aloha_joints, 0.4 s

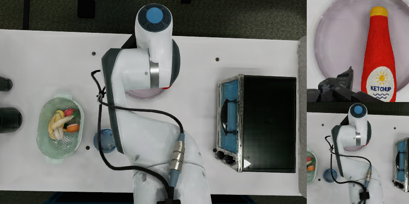R joints -6 36 9 -92 -5 127 -47, 686 23 157, 1 2 -100, 79 -61 0, 82. Camera 504 28 935, 4 -2 -100, 2 -100 3
[-0.100, 0.631, 0.154, -1.614, -0.093, 2.213, -0.820, 0.99]

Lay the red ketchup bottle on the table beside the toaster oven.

[-0.082, 0.674, 0.134, -1.564, -0.102, 2.199, -0.816, 1.00]
